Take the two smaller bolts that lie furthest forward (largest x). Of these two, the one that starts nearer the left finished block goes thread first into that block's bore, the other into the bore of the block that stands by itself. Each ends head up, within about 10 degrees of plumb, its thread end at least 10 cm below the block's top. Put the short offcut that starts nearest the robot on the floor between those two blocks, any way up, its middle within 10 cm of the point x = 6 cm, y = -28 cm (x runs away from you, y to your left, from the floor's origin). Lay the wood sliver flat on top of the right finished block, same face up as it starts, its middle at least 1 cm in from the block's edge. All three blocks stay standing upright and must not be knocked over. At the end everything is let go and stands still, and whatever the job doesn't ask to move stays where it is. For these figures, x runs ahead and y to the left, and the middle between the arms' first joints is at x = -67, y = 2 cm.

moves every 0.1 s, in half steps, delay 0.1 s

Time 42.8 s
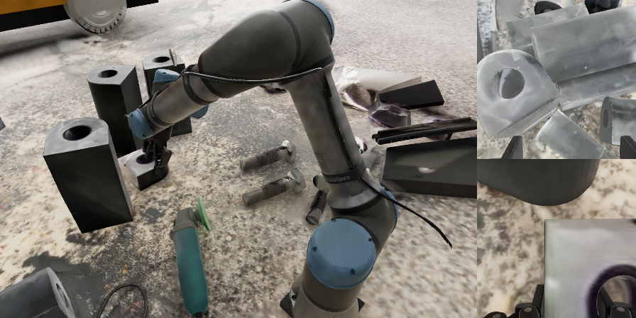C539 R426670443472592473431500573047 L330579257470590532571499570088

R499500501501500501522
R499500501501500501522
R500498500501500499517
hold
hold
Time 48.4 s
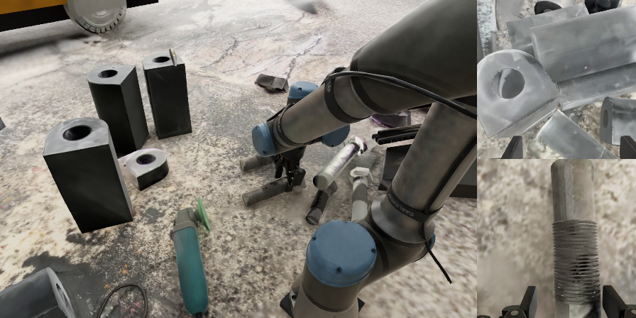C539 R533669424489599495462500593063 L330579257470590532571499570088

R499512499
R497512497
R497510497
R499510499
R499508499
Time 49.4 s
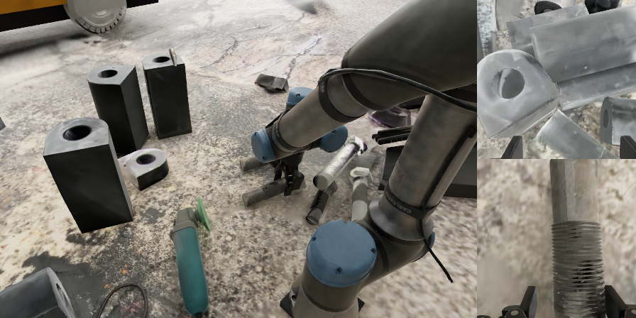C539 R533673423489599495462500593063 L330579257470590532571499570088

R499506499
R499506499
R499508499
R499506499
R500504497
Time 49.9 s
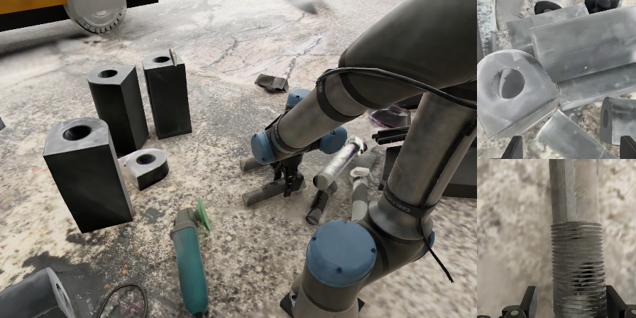C539 R532674424489599495462500593063 L330579257470590532571499570088

R500504497
R499506499
R499506499
R499504499
hold
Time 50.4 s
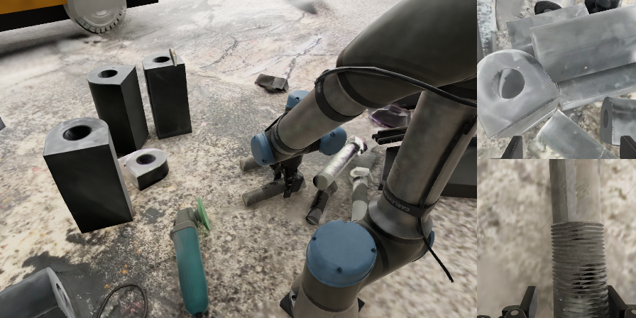C539 R532675423489599495462500593063 L330579257470590532571499570088

R500502500500500500460
R500502500500500500460
R501502499500500500460
R501500499500500500460
R500500500500500500460
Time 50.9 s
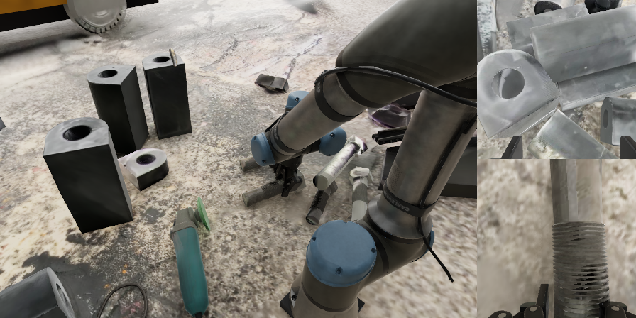C539 R532675423489599495462500593041 L330579257470590532571499570088

R500500500500500500460
R500500500500500500460
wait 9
R500498500
hold
R500496500
R499496501
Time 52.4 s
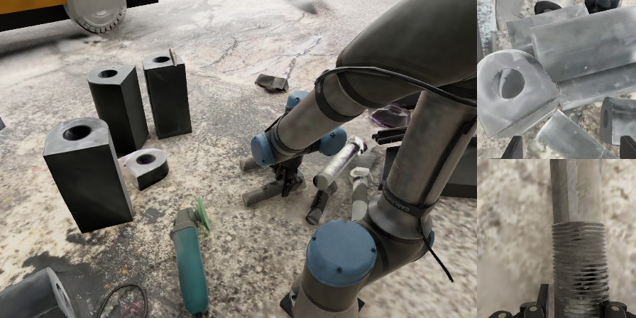C539 R532675423489599495462500593041 L330579257470590532571499570088

R499494501
R497494503
R499492504
R499492504
R499492504
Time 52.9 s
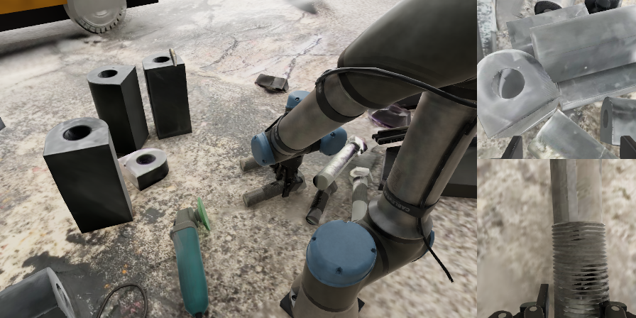C539 R533675423489599494462501593041 L330579257470590532571499570088

R497492506
R497490506
R497490506
R497490506
R497490506
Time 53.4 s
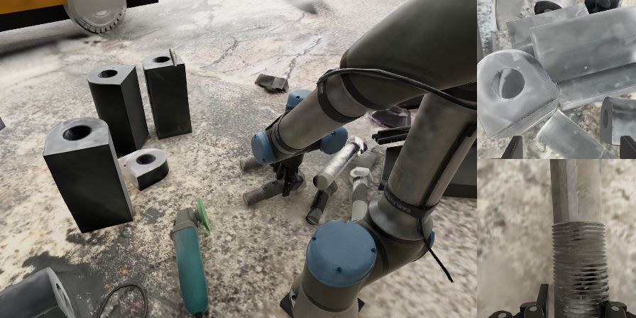C539 R533674422489599494462501593041 L330579257470590532571499570088

R496488507
R497484506
R497482506
R497478506
R497476506
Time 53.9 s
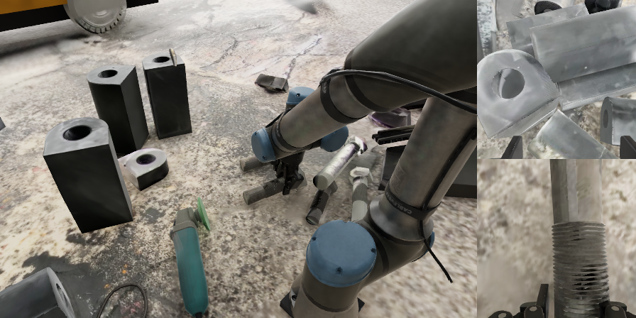C539 R533671422489599494462501593041 L330579257470590532571499570088

R497480506
R497488506
R497494506
R497496506
R497496506
R497496506
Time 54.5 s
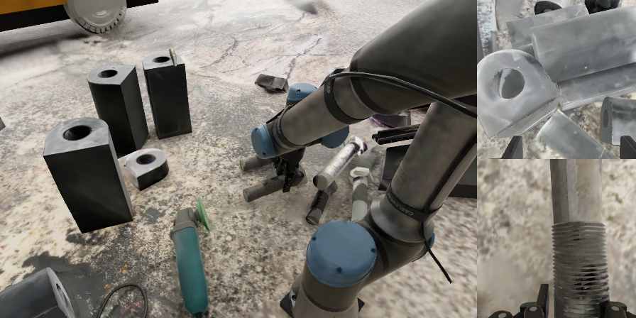C539 R533669423489599495462501593041 L330579257470590532571499570088

R497498503
hold
hold
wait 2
R493492499503494497490
R483484498503490494490
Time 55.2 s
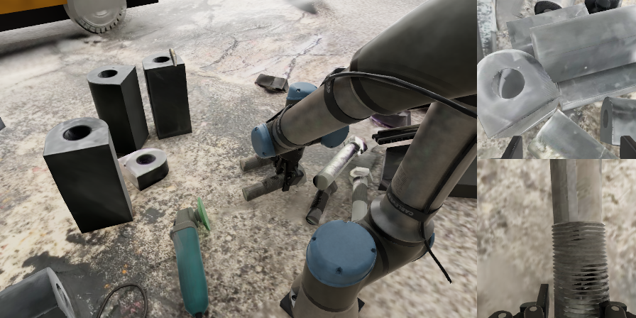C539 R532669423489599496462500592041 L330579257470590532571499570088

R477478495504486493490
R476478497504486493490
R477476498505486491490
R482482499504488493490
R483482498503490494490
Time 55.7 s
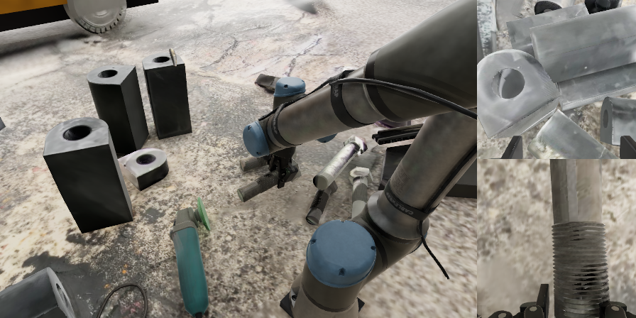C539 R527664423496600498452499588041 L330579257470590532571499570088

R483482498503488494490
R477476498504486493490
R477476498505484491490
R477476498505486494490
R482482499504490496490
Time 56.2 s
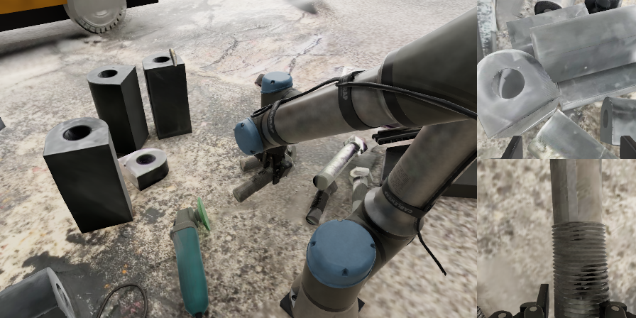C539 R522659422501600501443500582041 L330579257470590532571499570088

R483482501504490496490
R482480499504488493490
R477474498507484493490
R477474498507484493490
R479476500505486494490
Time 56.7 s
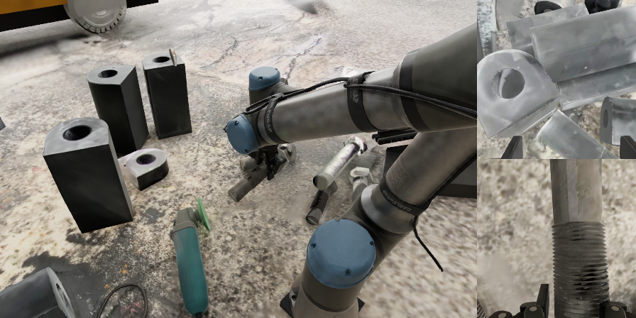C539 R518655421505600505436499577041 L330579257470590532571499570088

R484482499504490496490
R484482499504490496490
R482480499505488494490
R479476500507486493490
R477474498507484493490
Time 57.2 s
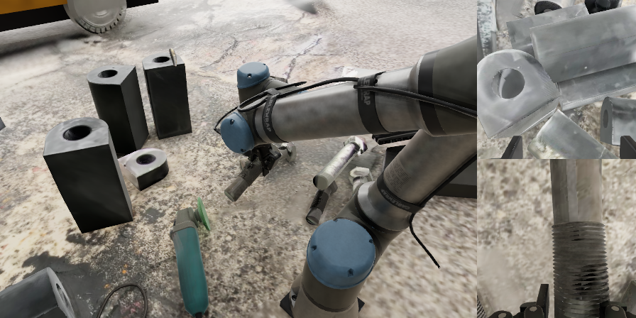C539 R514650421508599509429499570041 L330579257470590532571499570088

R479474500507486493490
R483480501504488496490
R483480501506490497490
R482480499507488495490
R477474498508486494490
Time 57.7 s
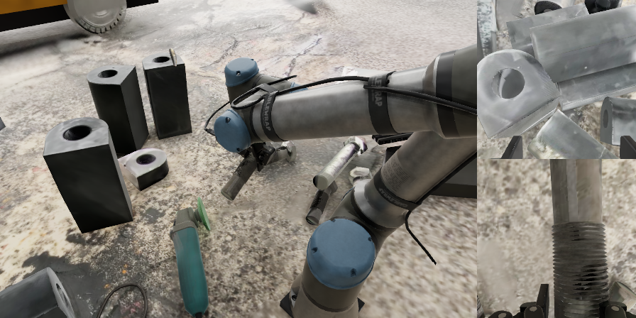C539 R509645420511598515421499562041 L330579257470590532571499570088

R479474500508486494490
R479474500507486495490
R483480501506488497490
R483480501506488497490
R483478501507488495490
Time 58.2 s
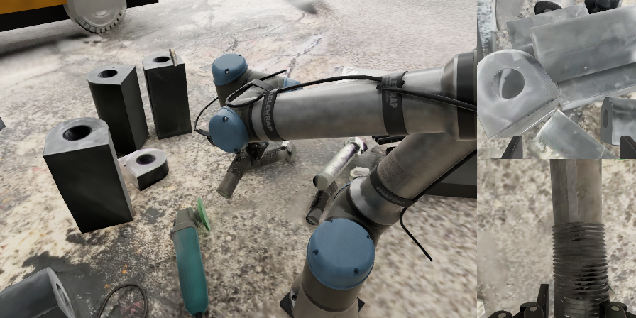C539 R505641420512597521416499554041 L330579257470590532571499570088

R477474501508486494490
R479476500508486494490
R477474501508486497490
R483480501507488498490
R483480501507488498490
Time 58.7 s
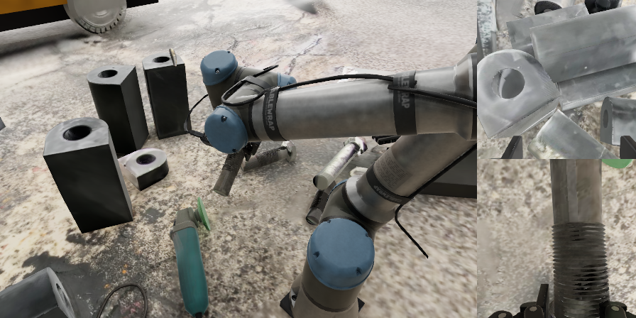C539 R500635419513595528410499544041 L330579257470590532571499570088

R482480499507488495490
R479474500507486495490
R477472501510486495490
R479474500508486497490
R483480501508490497490
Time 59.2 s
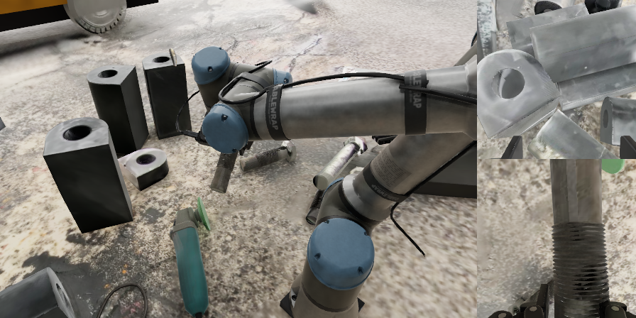C539 R495630419512593535406499534041 L330579257470590532571499570088

R485480502507488498490
R482478502508488497490
R477474501508484497490
R476474500510486498490
R476474500510486498490
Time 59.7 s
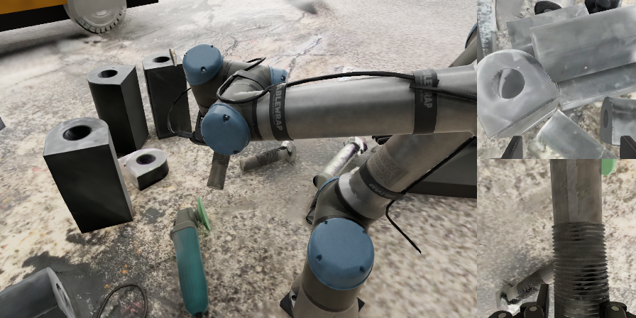C539 R491626419510591540403499526041 L330579257470590532571499570088

R483480501507490498490
R483480501507488498490
R483478501507488498490
R476472500510486498490
R477474501510486498490
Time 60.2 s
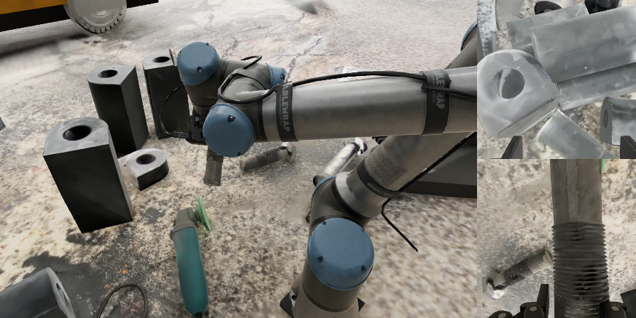C539 R487621418507588546401499516041 L330579257470590532571499570088

R475474501511486499490
R482480502508488500490
R483480501507490498490
R482478502508488500490
R475474501510486501490
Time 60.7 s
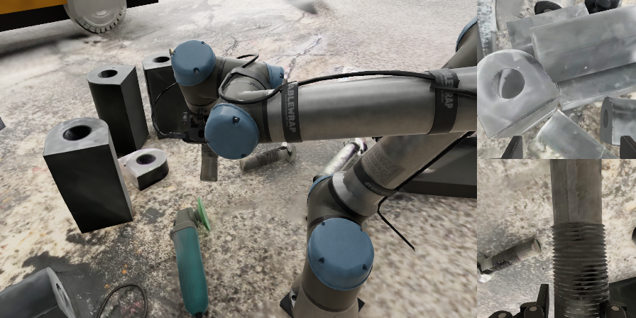C539 R482617418503585552400499506041 L330579257470590532571499570088

R475472501510484501490
R476474500510486498490
R483480501508490500490
R480478501507490501490
R480478501507488501490
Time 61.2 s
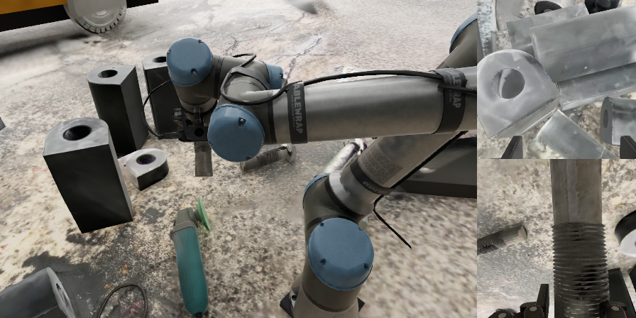C539 R477612417497582557400499496041 L330579257470590532571499570088

R475474501510486501490
R475472501511486502490
R475474501510486501490
R483482501508488500490
R482480502508488500490
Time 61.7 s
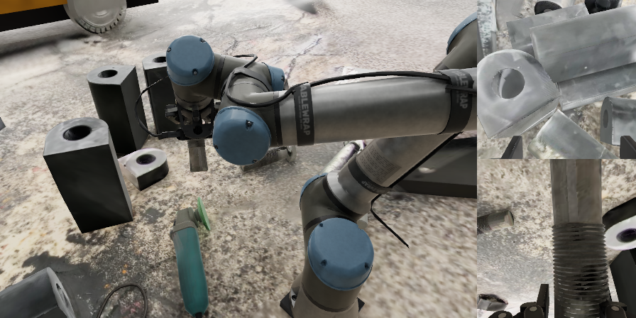C539 R471606417489578562401499484041 L330579257470590532571499570088

R480478501509488502490
R473474500509486502490
R476474500509486502490
R475474501510486501490
R482480502509490502490
